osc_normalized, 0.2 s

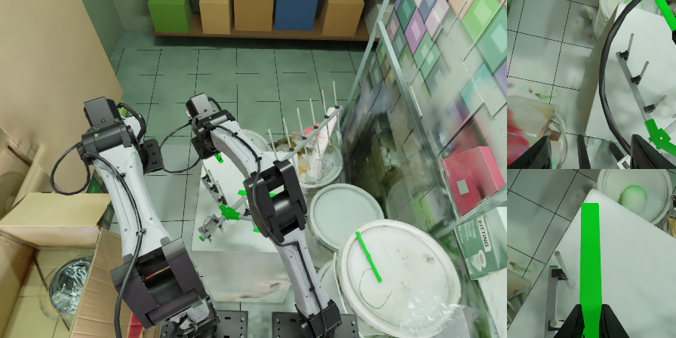R 483 158 1075, 43 16 -89, 51 -85 10, 12. L 325 280 1217, 47 2 -88, 28 -95 12, 49. Camera -85 24 1839, 54 0 -84, 3 -100 1

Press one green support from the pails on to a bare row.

[-0.005, -0.004, -0.007, -0.007, -0.004, -0.004, 1.00, 0.000, 0.000, 0.000, 0.000, 0.000, 0.000, -0.01]
